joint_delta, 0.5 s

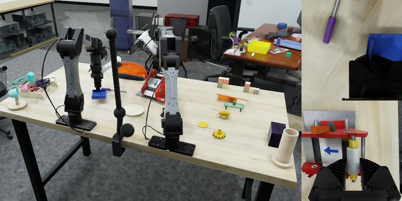R joints 25 119 116 -62 -3 -56, 457 -27 159, 37 23 -90, 93 -18 33, 26. L joints 6 95 67 -63 0 68, 282 282 53, -2 -1 -100, -87 -49 2, 4. Camera -879 -484 740, 81 31 -49, 36 -93 0

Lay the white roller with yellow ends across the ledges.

R496505504502507498474 L401482495504491790496
